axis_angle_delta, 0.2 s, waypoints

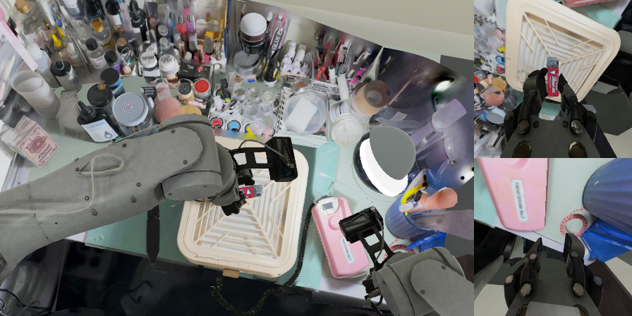R 325 -250 42, 16 -4 -99, 52 -85 12, 41. L 416 31 129, 8 -26 -96, -95 -30 0, 19. Camera 197 3 1027, 30 4 -95, 14 -99 0

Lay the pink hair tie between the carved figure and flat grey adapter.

right position: 0.4 -0.2 -0.3; rotation: 0.13 0.99 0.00 0.5; gripper: 4.2
left position: 0.0 0.0 0.0; rotation: -0.50 -0.76 -0.41 0.1; gripper: 0.3
